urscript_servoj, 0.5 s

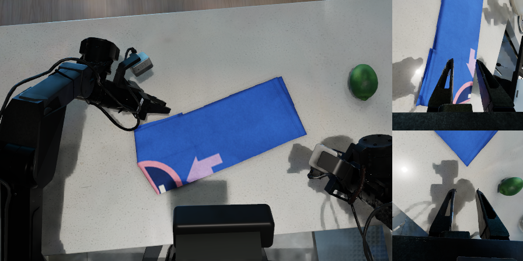R joints 16 85 -24 -20 -1 -51, 292 -250 158, 50 19 -85, 80 -47 37, 29. L joints -13 131 -99 30 -48 25, 423 96 119, -5 -81 -58, -64 -42 64, 29. Camera 141 30 1014, 25 0 -97, -1 -100 0
servoj([0.2783, 1.4774, -0.4169, -0.3515, -0.0089, -0.8914]) # right
rq_move(182) # right
servoj([-0.2289, 2.2821, -1.7233, 0.5272, -0.8394, 0.4329]) # left
rq_move(182) # left

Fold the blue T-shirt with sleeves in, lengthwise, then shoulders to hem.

servoj([0.5417, 1.6096, -0.5195, -0.3263, -0.2046, -0.6048]) # right
rq_move(179) # right
servoj([-0.1821, 2.0744, -1.3776, 0.2941, -0.7462, 0.3930]) # left
rq_move(179) # left
